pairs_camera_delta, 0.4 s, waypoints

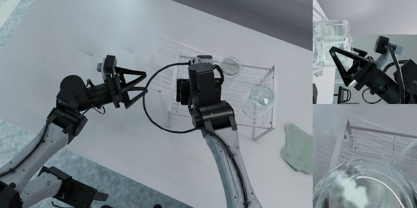R 116 -61 879, -1 -38 93, 100 -2 0, 75. L -40 -56 819, 96 -27 11, 0 -35 -94, 98. Camera 1069, 0 -33 -94

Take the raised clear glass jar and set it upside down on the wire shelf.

R: position x=+1 y=+2 z=-2 rotation rx=-0.5 ry=-0.2 rz=+0.6 grip=-21 | L: position x=+0 y=+0 z=+0 rotation rx=+0.1 ry=+0.0 rz=+0.0 grip=+1
